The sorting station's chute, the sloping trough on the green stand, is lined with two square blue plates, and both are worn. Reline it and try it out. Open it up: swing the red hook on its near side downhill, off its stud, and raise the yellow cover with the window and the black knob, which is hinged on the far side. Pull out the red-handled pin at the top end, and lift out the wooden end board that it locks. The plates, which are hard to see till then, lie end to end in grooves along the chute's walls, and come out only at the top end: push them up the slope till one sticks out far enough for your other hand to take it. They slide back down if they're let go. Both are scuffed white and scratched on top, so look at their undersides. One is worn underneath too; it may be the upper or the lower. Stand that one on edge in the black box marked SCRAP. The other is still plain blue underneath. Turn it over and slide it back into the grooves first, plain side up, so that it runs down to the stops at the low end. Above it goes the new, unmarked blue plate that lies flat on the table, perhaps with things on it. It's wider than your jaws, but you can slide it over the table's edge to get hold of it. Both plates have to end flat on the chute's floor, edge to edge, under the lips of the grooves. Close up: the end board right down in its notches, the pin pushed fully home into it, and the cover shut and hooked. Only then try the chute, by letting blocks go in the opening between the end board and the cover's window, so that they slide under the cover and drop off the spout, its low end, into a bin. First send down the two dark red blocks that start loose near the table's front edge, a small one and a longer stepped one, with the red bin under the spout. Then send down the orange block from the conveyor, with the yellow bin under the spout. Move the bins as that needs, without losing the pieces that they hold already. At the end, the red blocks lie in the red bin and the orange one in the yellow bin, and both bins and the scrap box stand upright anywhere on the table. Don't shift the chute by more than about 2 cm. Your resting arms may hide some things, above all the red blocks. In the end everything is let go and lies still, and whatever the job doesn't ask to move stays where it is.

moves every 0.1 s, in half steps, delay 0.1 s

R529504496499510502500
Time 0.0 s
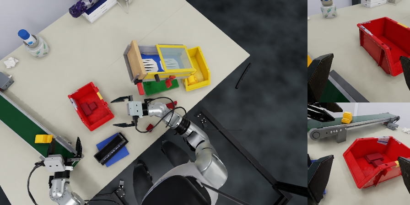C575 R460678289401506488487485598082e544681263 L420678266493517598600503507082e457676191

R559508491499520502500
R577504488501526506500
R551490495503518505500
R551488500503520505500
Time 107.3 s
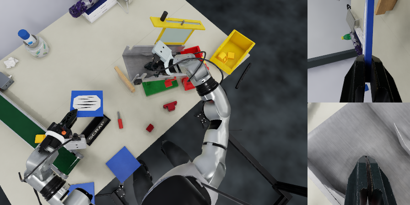C575 R492664330416550522538524590000e549643285 L436654283534540585485592463006e443651214

L481504441476492460495
L488506451473488463495
L496504458475486464495
L502502466474482466495
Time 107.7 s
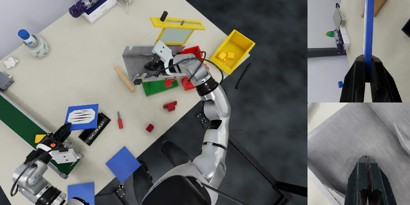C575 R492664330416550522538524590000e549643285 L433656273537547580506585448006e442651207

L504502470473480467495e495488447
L509502476473478470495e496480451
L511506480473476470495
L514510489473476470495
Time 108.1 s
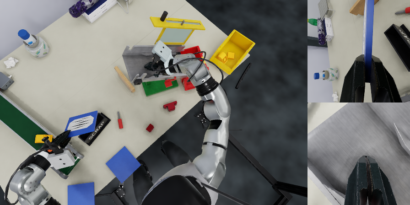C575 R492664330416550522538524590000e549643285 L434658268535556575527571435006e441649199

L510506490473472473495
L508508491472470474495
L506510492471470476495
L505510497469470478495
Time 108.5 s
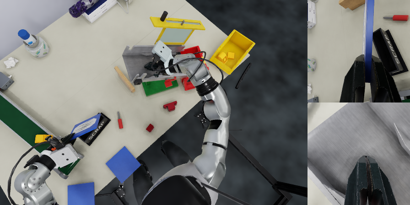C575 R492664330416550522538524590000e549643285 L436660267532565569546553429006e441646196

L504512498470468480495
L500516497468466482495
L497520497467466483495
L492522501467468486495
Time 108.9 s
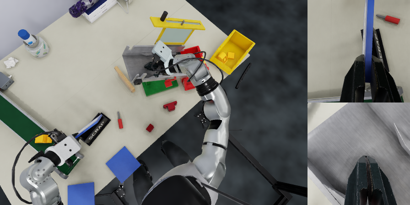C575 R492664330416550522538524590000e549643285 L438662267528574561563534430006e440644199

L487524503469470490495
L484520500477474494495
L480516499481478495495
L480514499484480497495e501482514
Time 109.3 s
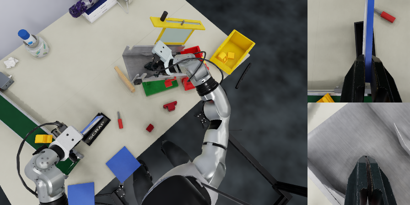C575 R492664330416550522538524590000e549643285 L438666268525582552573519434006e440641204

L479512504484482497495e502480517
L482516503485482496495
L485514503488484496495
L487506500494488498495
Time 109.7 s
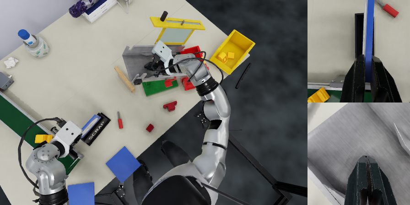C575 R492664330416550522538524590000e549643285 L437669269522586545578512439006e440639207

L488498498498492499495
L490496500
L490494500
L492494501
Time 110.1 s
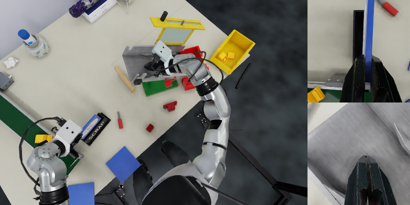C575 R492664330416550522538524590000e549643285 L436669268522587544579510440006e440639208

L493494502
L494494501
L494496501
hold
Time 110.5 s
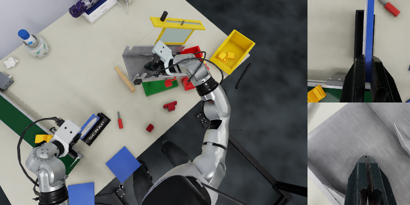C575 R492664330416550522538524590000e549643285 L436669268521587545580511441006e440639208

hold
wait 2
L503518503499498502495
L506536505500496503495
L505550507499496502495
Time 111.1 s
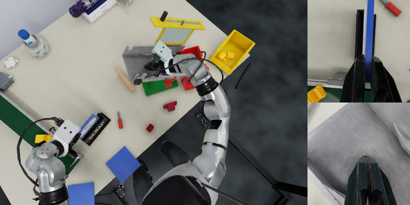C575 R492664330416550522538524590000e549643285 L435671269520587545581512442006e440640208

L505550504497498497495
L503542505
L500530503
L502526501498502496495
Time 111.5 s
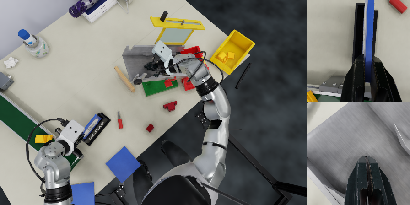C575 R492664330416550522538524590000e549643285 L436678269520587545582511443006e441644208

L500526500
L501528498
L501526498
L502524501
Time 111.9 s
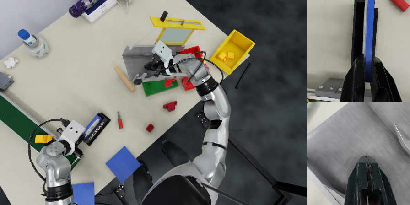C575 R492664330416550522538524590000e549643285 L435681269521587545581509443006e441645208

L502524501497500497495
L500524500
L501518498
L501512498
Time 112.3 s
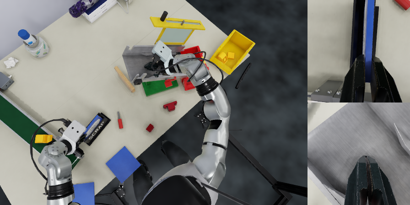C575 R492664330416550522538524590000e549643285 L435684270522587544582508443006e441646208

L504508498
L504508498
L504508498
L504508498
L503506500
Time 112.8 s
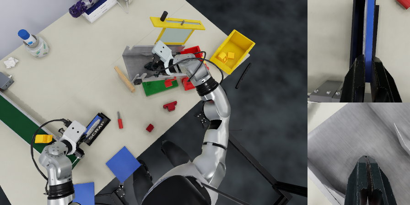C575 R492664330416550522538524590000e549643285 L435684270522587544582508443006e441647208

L503504500
hold
hold
hold
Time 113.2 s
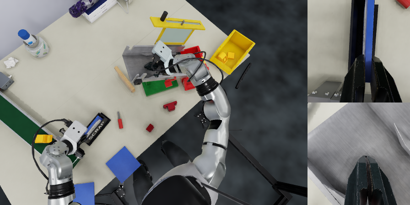C575 R492664330416550522538524590000e550643285 L436685270522587543581508443006e441647208

hold
R521480506 L500500500500500500535
R541460513502502501500 L500500500500500500535
R546458517 L500500500500500500526
R539464509507506504500 L500500500500500500507
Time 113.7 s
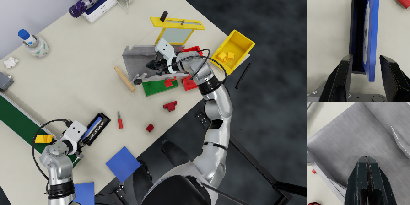C575 R496659331415549522537524590000e552642284 L435685270522587543581508443039e441647208

R531470497511506509500
R524470483516506515500 L493474487
R513462475521504522500 L487448471
R506458474522504523500 L487434466501500498500
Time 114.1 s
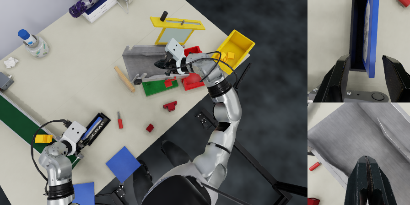C575 R502660329415545528541522589000e559643281 L433682267520588543582509443039e441646206

R505450468526506529500 L490448471513492500500
R507448459530508532500 L492462475521484499500
R509452445534512538538 L492474478532478502500
R503446436537514540538 L495476483537476502500
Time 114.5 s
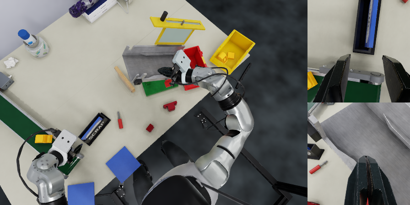C575 R504660322412530537543518589010e569650272 L430675261515584552586515452039e441643197

R497448433538516539527 L500476482542476506500
R493470432536516532508 L501474480542476509500
R485496439529518524500 L504472480541478510500
R480520445525520517500 L504468483541480513500
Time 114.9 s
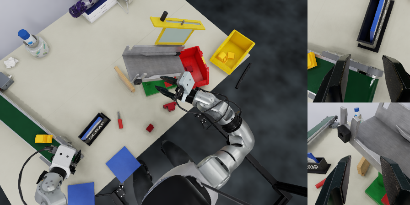C575 R503657310412505548548514586037e573664261 L429676255501573569592526471039e445644183

R469536456518520510500 L507470485537484515500
R462550464515520504500 L507468485536486516500
R454558481510520498500 L509468479538486520500
R451562494508522496500 L511474468538484526500
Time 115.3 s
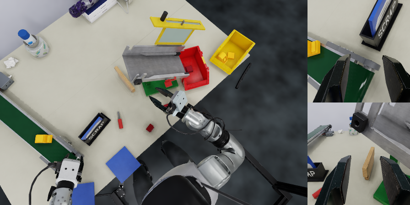C575 R497666304419496559559511580037e569675253 L431677249489560579593534487039e452645171

R464548497505514494500 L502466481530490527500
R468550510505516491500 L506476474522492530493
R462552521503518490500 L513494462519492531493
R459552526503520490500 L519506454517490527495
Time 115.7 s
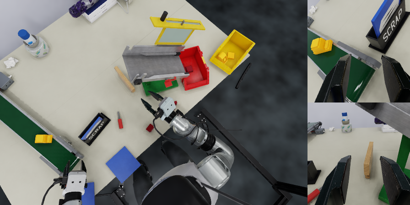C575 R489674306426497567567508574037e560681253 L433676243475545586588547501034e462651163

R462556531503520487500 L523502459515494533500
R461556538504520485500 L528508459510496532500
R459556544504522485500 L535520451509496530500e576494469
R472540528503516490500 L529514467505500522500e549488481
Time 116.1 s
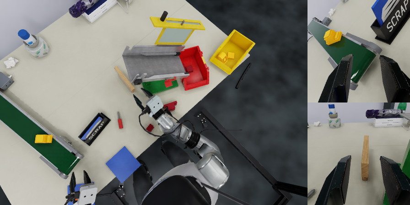C575 R482683313435501576576503565037e550684255 L436677235462532587578562511033e475655156

R490524512504508493500 L535520464501500524500
R500506500 L538530451501496527500
R498498496 L540536448500496526500
R498494496 L543538450496498527500
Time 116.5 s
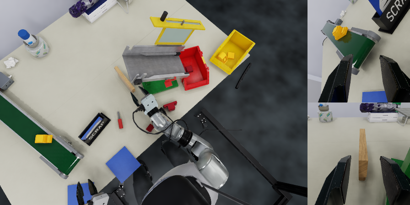C575 R481686315438503579579501562037e546685256 L440681227454523586566574515033e486654153

R498494496 L547542445492496529500
R498494496 L543540450491496524500
R498494496 L545542451489496527500
R497496497 L543548447487492528500
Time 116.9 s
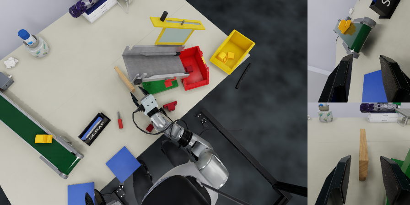C575 R480686315438502578578500562037e546685256 L445686218447516583549586515033e496654154

L537542455488492521500
L534546455485490519500
L532548448483486525500
L530558442480480528500
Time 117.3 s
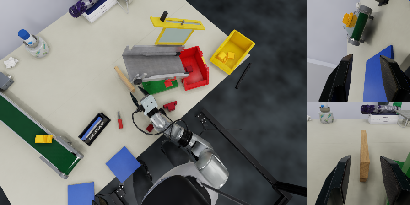C575 R480686315438502578578500562037e546685256 L448692210437511577532594513033e503657156

L524556445479478526500
L519540464485486516500
L514536470487484513500
L508534471488482511500
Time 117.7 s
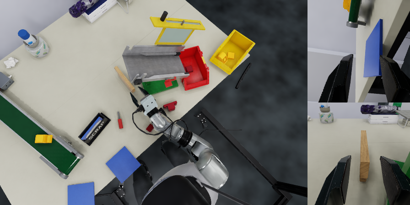C575 R480686315438502578578500562037e546685256 L449699203428506569515599507033e508661160

L507534469488480511500
L511526478489488507500
L510522482492490504500
L508520484493490502500
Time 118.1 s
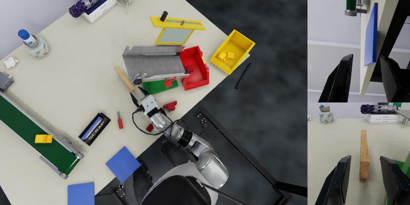C575 R480686315438502578578500562037e546685256 L448703200421503561506600504033e509665163

L505520484493488502500
L505520484493488502500
L505520484493488502500
L505520484493488502500
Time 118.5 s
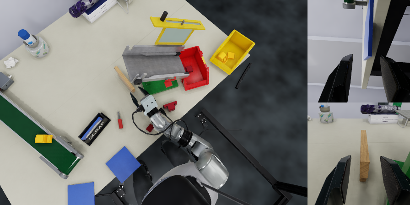C575 R480686315438502578578500562037e546685256 L447705198417500555501600502033e509667165

L509516486494492501500
L510510490497496497500
L513508493
L512506494
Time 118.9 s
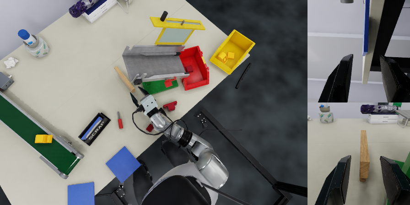C575 R480686315438502578578500562037e546685256 L446706197415499553499600501033e509669166

L512506494
L514506496
L511506496
L508504499
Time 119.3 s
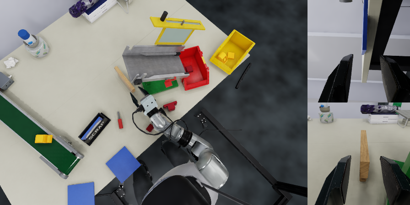C575 R480686315438502578578500562037e546685256 L447707196415501552501600500033e510668166

L504502501
hold
hold
hold
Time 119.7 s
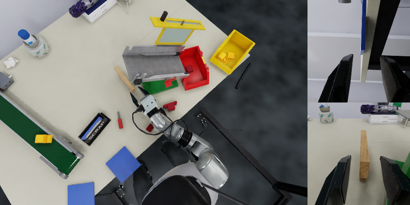C575 R480686315438502578578500562037e546685256 L448707196415501552501600500033e509668166

hold
L476496517500500500489
L452492533498500499489
L437492542499500502494
L435492535
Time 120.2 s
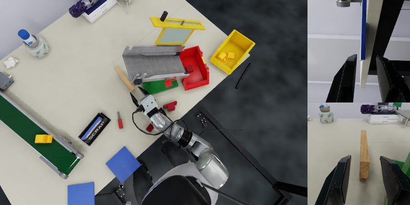C575 R480686315438502578578500562037e546685256 L442706202416501554502600500023e508670167

L459498518
L481498505
L493498499500498500477
L493498499500500500477
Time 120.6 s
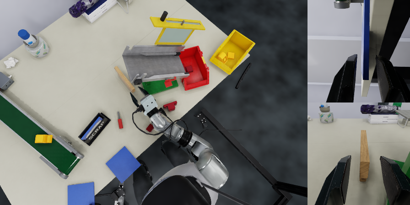C575 R480686315438502578578500562037e546685256 L438707204415502553501600499010e505672167

L493496499502500501490
L494500501501500498495
L496500499501498498495
L497500500500498500495
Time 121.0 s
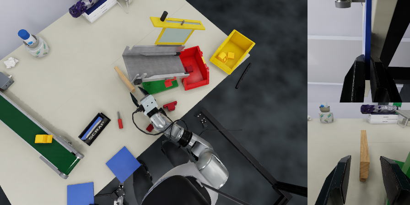C575 R480686315438502578578500562037e546685256 L437706204415501553501600500006e505672167

L500480497
L501458496
L511444483506502508495
L516438477512504517495
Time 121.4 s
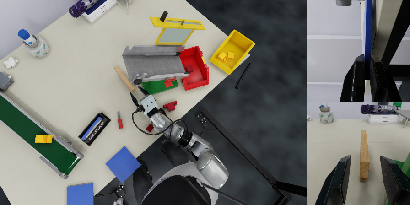C575 R480686315438502578578500562037e546685256 L438702202415502552502600498006e507669165

L522440476514506521495
L524438483514508521495
L521434499514514521495
L518434510512518520495
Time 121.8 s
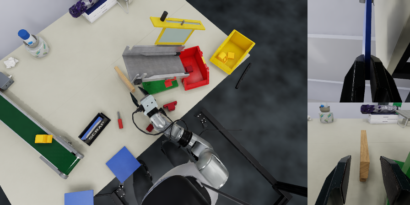C575 R480686315438502578578500562037e546685256 L441693199418491556491600504006e508665163

L515432533510522519495
L512430549509526520495
L509426577505534519495
L508428597500538516495
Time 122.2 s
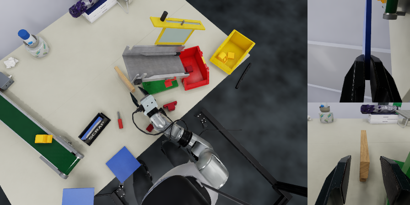C575 R480686315438502578578500562037e546685256 L443682206428480566483598511006e507663160

L507436599499536514495
L505446589498530512495
L504454581497528510495
L503468554499518507495
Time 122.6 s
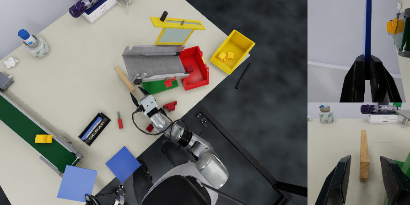C575 R480686315438502578578500562037e546685256 L443673223444478580480597513006e501664159

L503470554498518506495
L502470564496520505495
L504460578498524506495
L504472552500516503495
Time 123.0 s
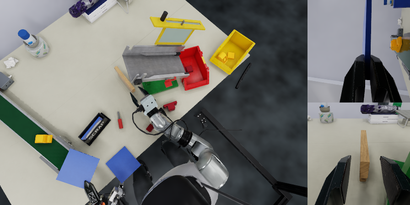C575 R480686315438502578578500562037e546685256 L443668234455479587478597512006e493668160

L504474552497516503495
L503472562496518502495
L504462578496524505495
L504474552499516502495
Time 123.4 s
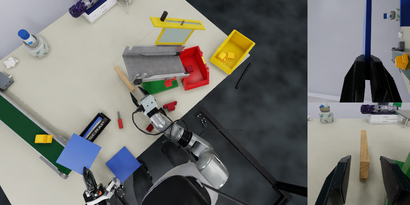C575 R480686315438502578578500562037e546685256 L443665245465482592478597510006e484672164

L504476552497516503495
L502476561495518503495
L502466577493522505495
L502480551494514501495
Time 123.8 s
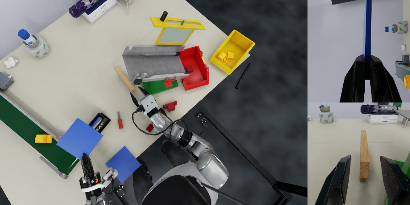C575 R480686315438502578578500562037e546685256 L443660256476485596476597509006e473675170

L502482551494516501495
L502478561493518502495
L505468576493524505495
L504482552494516501495
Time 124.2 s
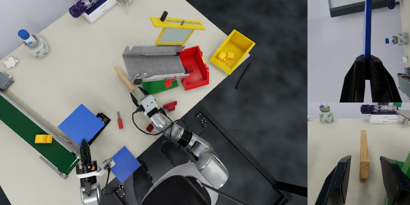C575 R480686315438502578578500562037e546685256 L443657267486490599476597507006e463675179

L504484552493514502495
L506476562492518504495
L508464576491522508495
L504480552492516504495
